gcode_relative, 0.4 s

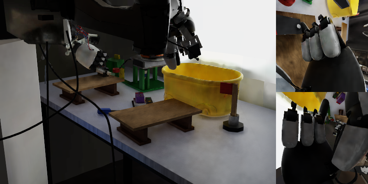R 315 -179 212, -16 31 -94, -88 -48 -1, 40, tips 33 106 75, 35 42 81, 22 77 10, 38 76 -3, 52 74 -17. L 367 312 93, 48 14 -87, 1 -99 -15, 61, tips 30 -112 77, 31 -25 80, 21 -71 12, 36 -70 -1, 51 -70 -13. Camera -400 -886 438, 60 74 -30, 78 -63 0

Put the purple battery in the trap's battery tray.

T1 G91 G1 X0.0 Y0.0 Z0.0 A0.0 B0.0 C0.0 S45.5
T2 G91 G1 X0.5 Y-2.5 Z28.5 A-0.2 B-0.1 C-0.4 S75.6
T2 M100 (thumb) -0.6 -3.2 0.2
T2 M100 (index) -0.6 2.9 0.4
